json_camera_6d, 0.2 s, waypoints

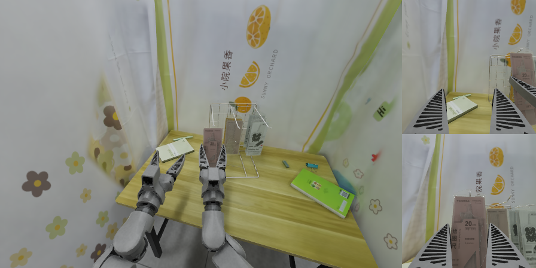R 50 58 710, 4 -77 64, 100 1 -5, 84. L -128 89 687, 15 -57 81, 99 9 -12, 105. Base. Camera 673, 0 -82 -58
{"right": {"position": [0.050, 0.058, 0.710], "rotation": [-0.027, -0.644, -0.765, 0.999, 0.013, -0.046], "gripper": 0.084}, "left": {"position": [-0.128, 0.089, 0.687], "rotation": [0.004, -0.814, -0.580, 0.988, 0.092, -0.123], "gripper": 0.105}, "base": [0.000, 0.000, 0.000]}

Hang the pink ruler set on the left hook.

{"right": {"position": [0.053, 0.057, 0.715], "rotation": [-0.028, -0.647, -0.762, 0.999, 0.015, -0.049], "gripper": 0.079}, "left": {"position": [-0.129, 0.089, 0.687], "rotation": [0.005, -0.814, -0.581, 0.988, 0.093, -0.122], "gripper": 0.106}, "base": [0.000, 0.000, 0.000]}
